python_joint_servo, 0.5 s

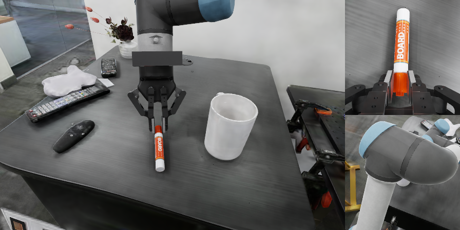R joints -191 -57 99 -118 -66 237, 596 123 36, -15 43 -89, 95 32 0, 16. Camera 503 454 347, 14 -76 -63, -98 -21 4
arm.servo_j([-3.328, -0.997, 1.730, -2.053, -1.159, 4.145])
arm.gripper.move(0.016)

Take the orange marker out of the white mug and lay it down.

arm.servo_j([-3.327, -0.985, 1.729, -2.067, -1.157, 4.149])
arm.gripper.move(0.000)
